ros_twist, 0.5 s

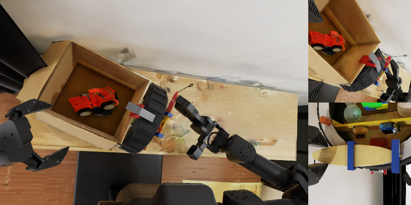R 367 -67 274, 58 81 10, -4 -10 99, 34. L 249 302 394, 28 -57 -77, -90 -44 0, 108. Camera 277 230 1019, 9 -27 -96, 8 -96 28

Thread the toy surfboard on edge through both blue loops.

right_twist: {linear: {x: -0.018, y: 0.008, z: 0.000}, angular: {x: 0.00, y: 0.00, z: 0.00}}
right_gripper: {position: 0.000}
left_twist: {linear: {x: 0.000, y: 0.000, z: 0.000}, angular: {x: 0.00, y: 0.00, z: 0.00}}
left_gripper: {position: 0.108}
